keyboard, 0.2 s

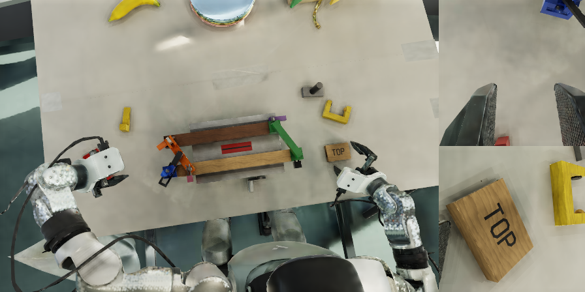R 332 776 94, -36 61 71, 30 -64 70, 78. L -219 670 52, 46 87 19, 39 0 -92, 31. Camera 833, 0 99 16, 100 0 0

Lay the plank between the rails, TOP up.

R> w1 i1 q6 l6
